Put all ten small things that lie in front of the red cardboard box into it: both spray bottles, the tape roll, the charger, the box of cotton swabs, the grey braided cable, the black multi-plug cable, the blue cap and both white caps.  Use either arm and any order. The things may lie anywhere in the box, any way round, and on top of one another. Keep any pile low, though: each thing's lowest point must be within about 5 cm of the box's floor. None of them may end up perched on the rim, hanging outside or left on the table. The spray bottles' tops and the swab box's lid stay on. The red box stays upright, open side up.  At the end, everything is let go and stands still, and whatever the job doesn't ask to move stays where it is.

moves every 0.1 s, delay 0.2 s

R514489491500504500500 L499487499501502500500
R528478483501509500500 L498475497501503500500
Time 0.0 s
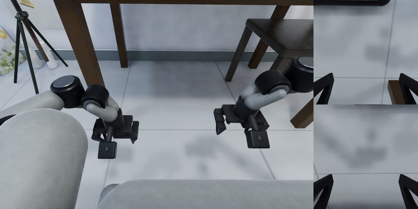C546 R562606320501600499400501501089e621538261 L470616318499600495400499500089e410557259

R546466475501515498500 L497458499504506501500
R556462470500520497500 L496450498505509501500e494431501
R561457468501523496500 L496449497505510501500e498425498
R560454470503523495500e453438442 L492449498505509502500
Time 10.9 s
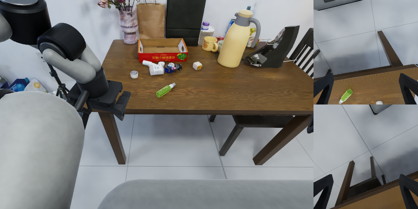C545 R600575297500600500413500549089e596483228 L467578318497600508402496521089e410514257

R500488499e501487499 L501487501e499489500
R499495499e501494499 L501491504e499495500
R499498500e501496500 L501498502e499499501
Re501497500 Le499499500
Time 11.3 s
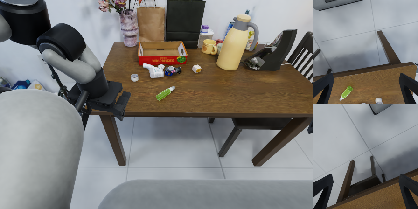C547 R600577296500600500413500550089e595485227 L467580318497600508402496521089e409516257

Re501497499 Le499499500
R500498500 L501498499
L501498500
hold
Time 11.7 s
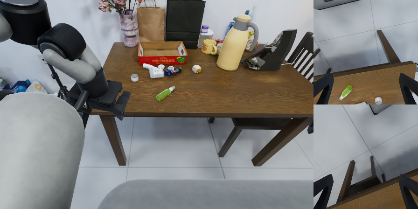C547 R600577296500600500413500550089e595485227 L467580318498600508402496521089e409516257

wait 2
B505500500
B510499500
B515499500
B519498500
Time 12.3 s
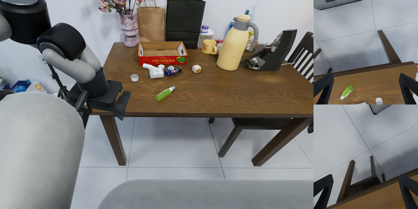C547 R600577296500600500413500550089e595485228 L467580318498600507402497521089e410516258

B520498500
B520497500
B520497500
B520497500
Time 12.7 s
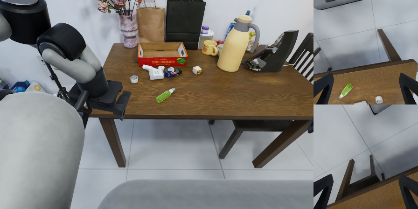C546 R601575299500600500413500550089e597483230 L468578320498600507402497521089e411514259

B520497500
B520497500
B520497500
B520498500
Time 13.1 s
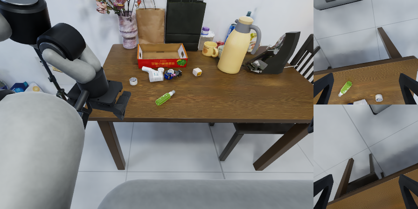C546 R603579298500600500413500550089e599487229 L470583320498600507402497521089e413518259

B520498500
B520498500
B520497500
B520497500
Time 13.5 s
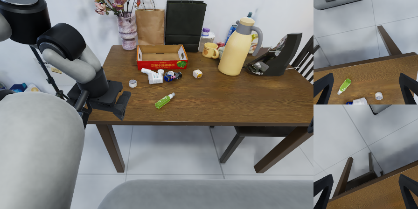C545 R602575298500600500413500550089e598482229 L470578320498600507402497521089e412513259

B520497500
B520497500
B520497500
B520497500
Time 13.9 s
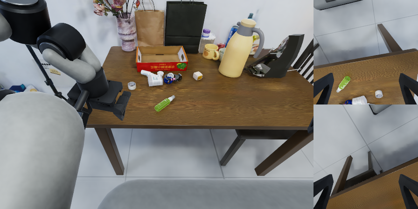C546 R600579296500600500413500550089e596487227 L467583317498600507402497521089e410518256

B520497500
B520498500
B520498500
B520498500
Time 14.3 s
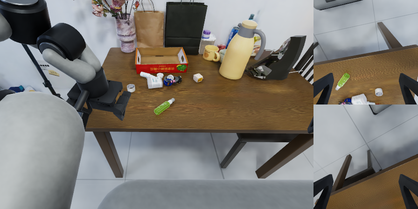C546 R598577299500600500413500550089e593485230 L465581321498600507402497521089e407516260

B519497500
B519497500
B520497500
B520497500
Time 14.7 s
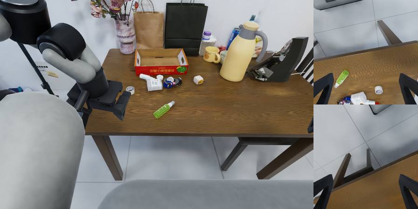C546 R601577295500600500414500551089e596484226 L469580318498600507403497522089e410515258

B520497500
B520497500
B520497500
B520498500
